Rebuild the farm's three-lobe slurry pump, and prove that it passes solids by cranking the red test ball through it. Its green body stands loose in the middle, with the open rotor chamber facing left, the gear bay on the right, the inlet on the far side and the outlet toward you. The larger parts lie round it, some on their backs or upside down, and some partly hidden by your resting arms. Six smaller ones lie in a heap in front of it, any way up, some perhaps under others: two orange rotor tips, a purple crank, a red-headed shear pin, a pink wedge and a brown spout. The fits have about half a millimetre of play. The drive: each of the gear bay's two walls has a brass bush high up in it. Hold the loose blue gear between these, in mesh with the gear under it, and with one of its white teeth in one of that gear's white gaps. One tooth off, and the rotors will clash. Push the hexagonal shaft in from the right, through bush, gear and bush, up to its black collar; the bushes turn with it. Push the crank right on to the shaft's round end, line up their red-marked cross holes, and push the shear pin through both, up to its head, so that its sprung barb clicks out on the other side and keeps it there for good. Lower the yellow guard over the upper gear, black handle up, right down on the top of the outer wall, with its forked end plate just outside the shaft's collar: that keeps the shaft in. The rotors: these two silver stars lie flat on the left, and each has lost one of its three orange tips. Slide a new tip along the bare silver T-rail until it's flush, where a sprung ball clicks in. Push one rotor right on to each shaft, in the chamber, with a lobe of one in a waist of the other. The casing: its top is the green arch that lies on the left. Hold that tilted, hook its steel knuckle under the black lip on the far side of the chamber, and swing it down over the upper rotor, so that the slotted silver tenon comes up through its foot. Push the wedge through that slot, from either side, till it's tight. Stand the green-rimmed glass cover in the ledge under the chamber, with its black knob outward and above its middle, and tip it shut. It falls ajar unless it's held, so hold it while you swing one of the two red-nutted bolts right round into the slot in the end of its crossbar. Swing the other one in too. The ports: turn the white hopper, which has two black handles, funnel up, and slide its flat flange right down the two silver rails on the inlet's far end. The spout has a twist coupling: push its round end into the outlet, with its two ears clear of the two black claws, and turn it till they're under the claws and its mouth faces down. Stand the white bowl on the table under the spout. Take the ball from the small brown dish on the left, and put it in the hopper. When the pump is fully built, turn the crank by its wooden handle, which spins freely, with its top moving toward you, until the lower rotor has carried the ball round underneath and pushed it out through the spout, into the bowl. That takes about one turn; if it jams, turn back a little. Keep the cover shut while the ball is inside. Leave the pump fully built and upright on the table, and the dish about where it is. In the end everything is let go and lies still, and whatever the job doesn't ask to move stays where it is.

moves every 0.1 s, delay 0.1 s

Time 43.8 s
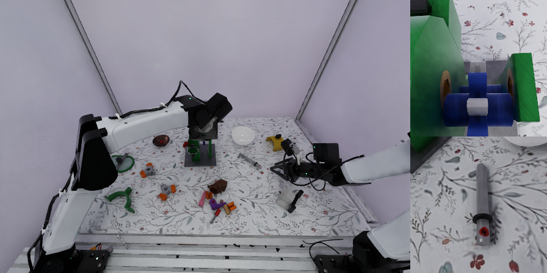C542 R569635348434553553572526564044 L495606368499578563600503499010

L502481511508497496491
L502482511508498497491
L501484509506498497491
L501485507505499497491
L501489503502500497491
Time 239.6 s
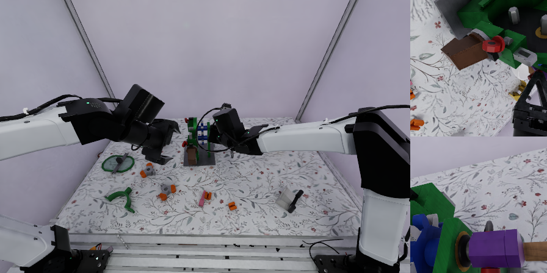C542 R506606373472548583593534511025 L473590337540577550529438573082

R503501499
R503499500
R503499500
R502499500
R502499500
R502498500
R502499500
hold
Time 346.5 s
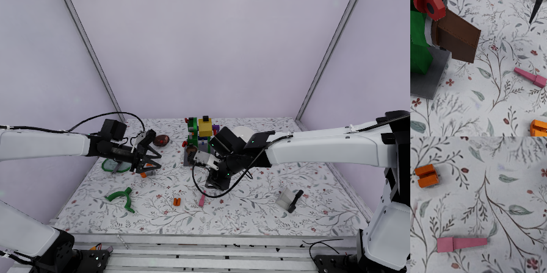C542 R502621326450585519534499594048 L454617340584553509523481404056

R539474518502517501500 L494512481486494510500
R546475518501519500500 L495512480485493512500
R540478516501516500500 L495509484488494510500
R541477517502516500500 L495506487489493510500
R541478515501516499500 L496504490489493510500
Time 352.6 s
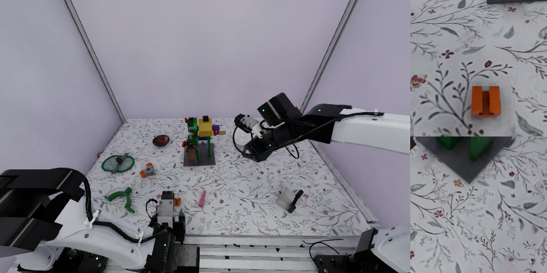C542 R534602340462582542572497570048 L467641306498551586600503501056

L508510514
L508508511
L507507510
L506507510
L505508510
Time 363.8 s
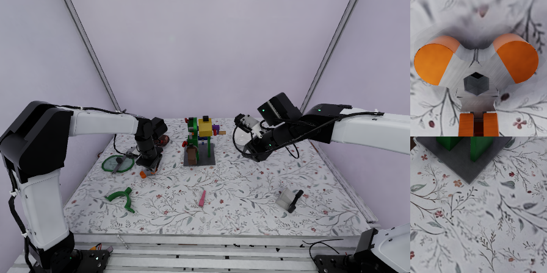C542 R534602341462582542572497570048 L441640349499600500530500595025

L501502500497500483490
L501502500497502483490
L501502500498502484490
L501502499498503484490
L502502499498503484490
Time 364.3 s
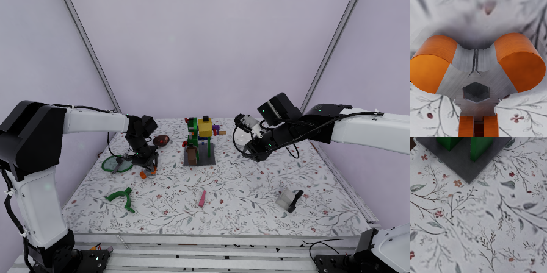C542 R534602341462582542572497570048 L440640349520598494525501597025

L502501499498503484490
L502501499498503484490
L502501499497503484490
L502501499497503483490
L502501499497503483490
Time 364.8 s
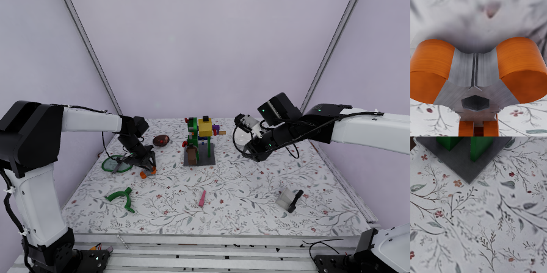C542 R534602341462582542572497570048 L439640349538592489525502597025

L502500498498504483490
L503502498499504488490
L504503497501503492490
L507502497501503493490
L507502497501503494490
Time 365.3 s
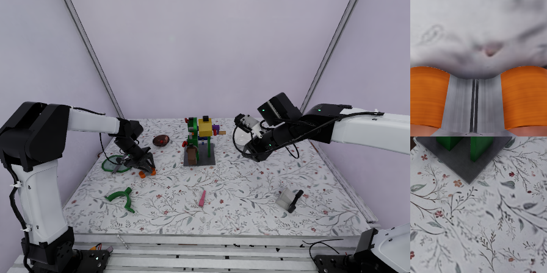C542 R534602341462582542572497570048 L437644350546588486526502597025

L507502497501502495490
L507504496501502496490
L507507496501502496490
L507508496501502496490
L507508497501503497490
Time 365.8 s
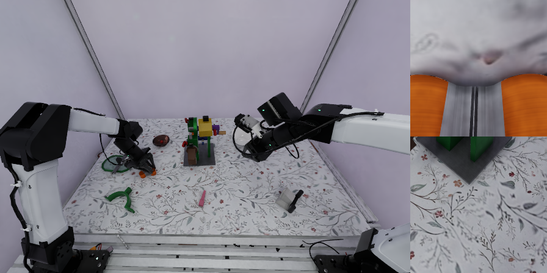C542 R534602341462582542572497570048 L437644350548587486525502597025

L507508496501503497490
L506508497501503498490
L506508497501503498490
L507508496501503498490
L507508497501503498490
L506508497501503498490
L506508497501503498490
L506508497501503498490
L506508497501503498490
L506508497501503498490
L506508497501503498490
L507508496501503498490
L505506498501502498526
L503504499501502499526
L502502500500501500524
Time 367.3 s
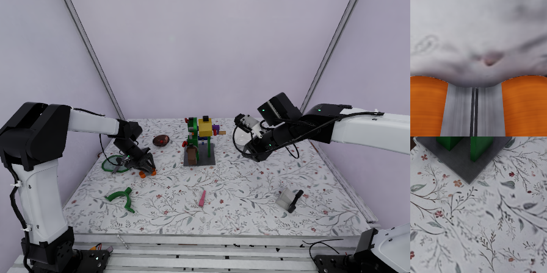C542 R534602341462582542572497570048 L437646350548587486525501597049

L501493499
L501493499
L502493499
L502492499
L502492499
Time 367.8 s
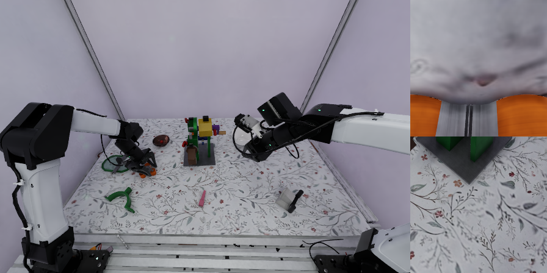C542 R534602341462582542572497570048 L437646351547587486525502597050

L502492499
L502492499
L502492499
L503492499
L503493500
L503493501
L503494502
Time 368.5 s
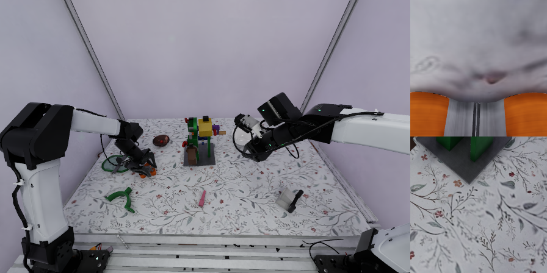C542 R534602341462582542572497570048 L437646350547587485526503597050

L503494502
L503495502
L502496501
L501496501
L501496501
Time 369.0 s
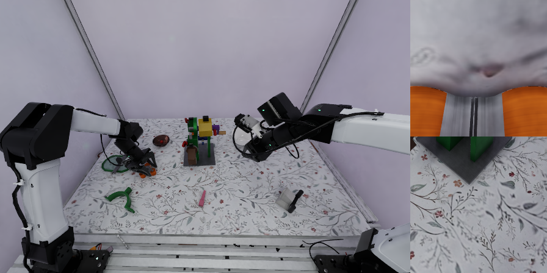C542 R534602341462582542572497570048 L437645350548586485526503596050

L500497501
L500497501
L500498501
hold
hold
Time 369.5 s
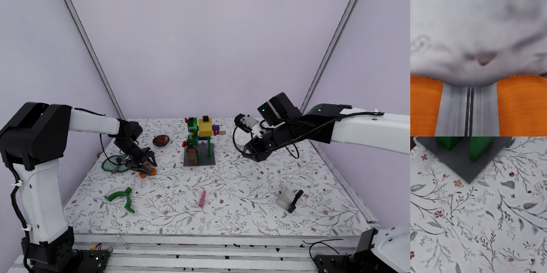C542 R534602341462582542572497570048 L437644350548586486526501597050

hold
L495488501500499500507
L491475502500499500507
L486462503500501501505
L484453505501503501500
L486467503503510504500
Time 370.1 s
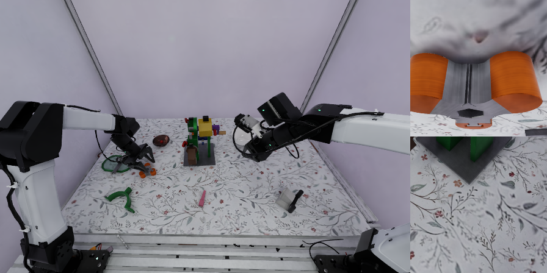C542 R534602341462582542572497570048 L435637352549586488525499597056

L489484497503517508500
L491500494504523511500
L492507495505526513500
L492511498506527514500
L493513499507528514500
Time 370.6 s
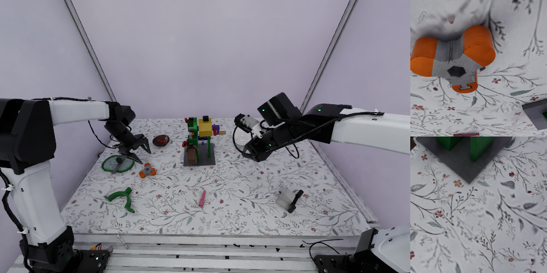C542 R534602341462582542572497570048 L432627355541591489546490588056

L491516500506528515500
L491518500506528515500
L490518502506528516500
L491518503507528516500
L490518504507528516500
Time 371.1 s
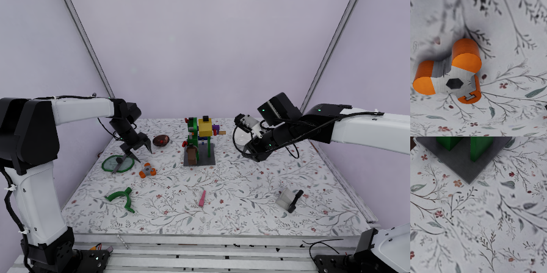C542 R534602341462582542572497570048 L432628356527596490572487568056

L490517506508528516500
L490516507508528515500
L490515508509528515500
L491515510510528515500
L491514510511529515500
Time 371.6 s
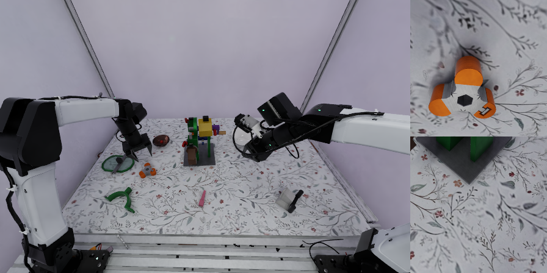C542 R534602341462582542572497570048 L430629357514599493589491544056

L492513507508521513500
L492511505505514510500
L493507505504507508500
L494506504503504506500
L495506503502503506500
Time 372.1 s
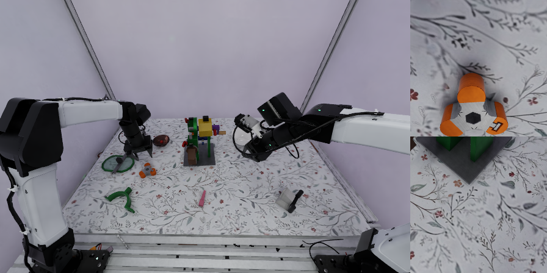C542 R534602341462582542572497570048 L429631358505600498597495525056

L495506502502502505500
L496506501501502504500
L498505500501501503500
L499503500
hold
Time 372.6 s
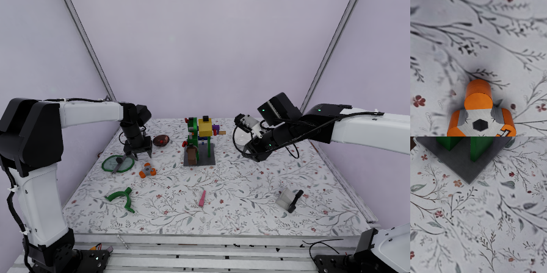C542 R534602341462582542572497570048 L428632359501600500597499523056

hold
hold
hold
L500511499499497500500
L500520499499495500500
L500525498499494499500
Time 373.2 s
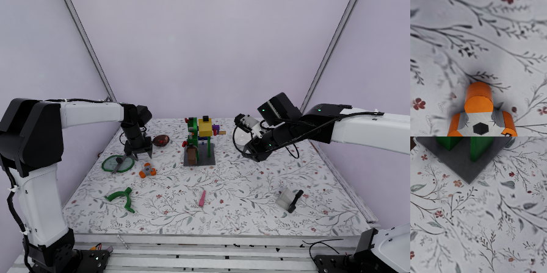C542 R534602341462582542572497570048 L428634358500600500597500523056

L501526500499494499500
L501525502499494499500
L502524503499495500500
L501522501498496500500
L501520499498497500500
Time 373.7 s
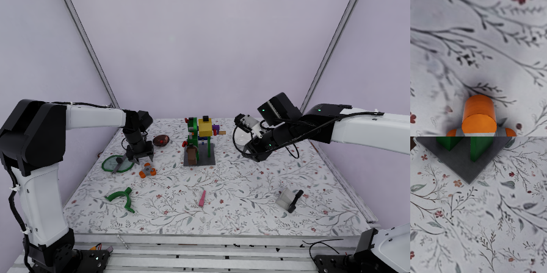C542 R534602341462582542572497570048 L428639358501600501597499526056

L500519499498497500500
L500519499498497500500
L500520499497497500500
L500519499497497500500
L500516498497498500500
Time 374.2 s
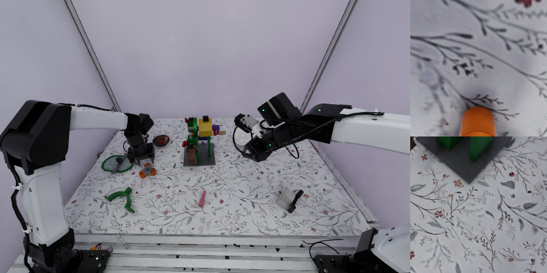C542 R534602341462582542572497570048 L428643359501600502596499527056

L500513497497498500500
L500511497497498500500
L500510497497498500500
L500510497497498500500
L500509497497498500500
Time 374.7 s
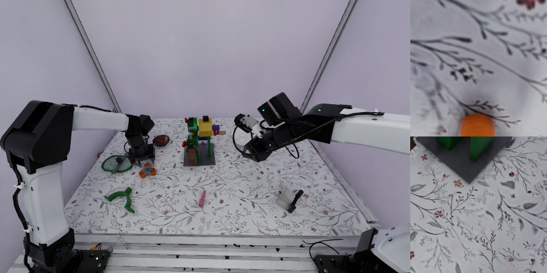C542 R534602341462582542572497570048 L428645359501600501596499527056

L500506498
L501503499
hold
hold
hold
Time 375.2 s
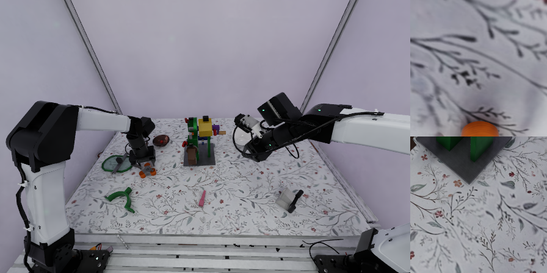C542 R534602341462582542572497570048 L428647358500600499596500529056

L501499500500500499460
L501499500500500500460
L500499500500500500460
L500499500500500500475
L500499500500500500475
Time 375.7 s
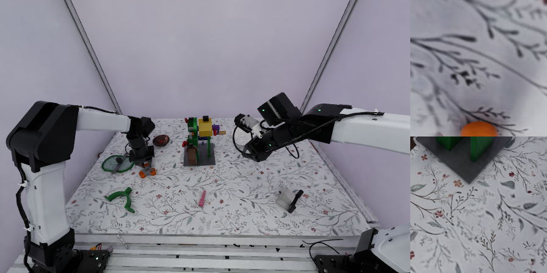C542 R534602341462582542572497570048 L428647358500600499596500529026

L500499500500500500475
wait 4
L500484500
L500469500
L505459504505505496490
L511452509511510491490
L516453511516515487490
L520456513518520485490
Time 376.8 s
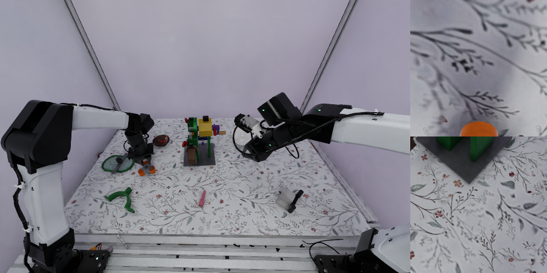C542 R534602341462582542572497570048 L429639359504600502597495525026

L522464512519522484490
L524470514519523483490
L524471516520523483490
L524467519522523482490
L524463522524523481490
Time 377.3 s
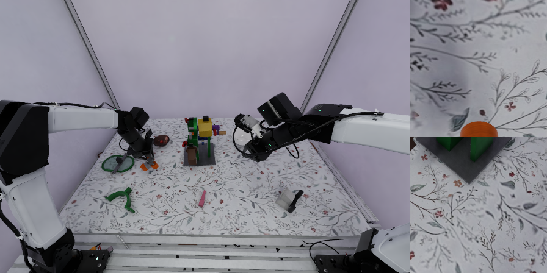C542 R534602341462582542572497570048 L436633360523597513597477500026

L524461523525523480490
L524460523525523480490
L525460522525523480490
L526459521526524480490
L526457520526524480490
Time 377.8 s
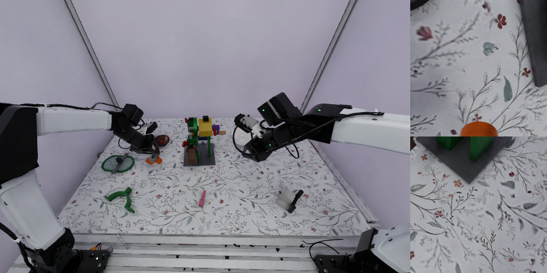C542 R534602341462582542572497570048 L442628364542588521590463477026

L526455519527524479490
L526453519527524479490
L526453518527524478490
L526454517527524478490
L526455517527524478490
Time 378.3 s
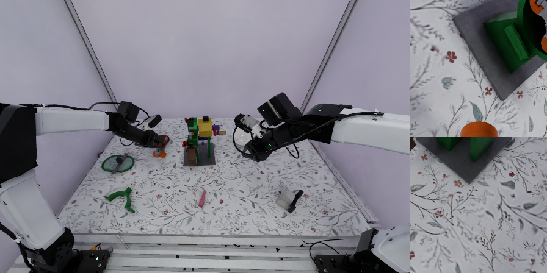C542 R534602341462582542572497570048 L450620369565572524571453448026

L526457517527524478490
L526459518527525479490
L525458519527525479490
L525455519528525478490
L524452517528525477490
